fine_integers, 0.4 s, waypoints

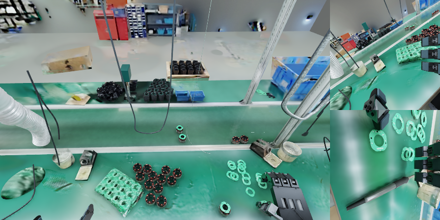R 326 -467 26, 18 -8 -98, -67 72 -18, 97, tips -114 -48 141, -146 -156 135, -122 -179 135, -95 -196 128. L 218 409 141, 89 29 -35, 30 -95 -3, 114, tips -111 41 144, -161 174 130, -136 197 130, -109 215 122. Base. Camera 41 2 816, 75 0 -66, 0 -100 0
32590,-46711,2591,-11113,27847,-2046,9669,-11424,-4804,14088,-14569,-15583,13542,-12206,-17856,13549,-9505,-19562,12782,21844,40933,14088,-24091,-3491,-16549,11400,-11136,4138,14416,-16097,17439,12986,-13597,19688,12968,-10872,21475,12160,0,0,0

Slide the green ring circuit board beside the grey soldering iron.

32594,-46765,2729,-11099,27926,-2154,9608,-11439,-4806,14085,-14603,-15621,13527,-12226,-17879,13539,-9547,-19616,12761,21852,40916,14090,-24093,-3493,-16542,11400,-11164,4144,14411,-16060,17399,13007,-13548,19631,12995,-10868,21470,12162,0,1,-1
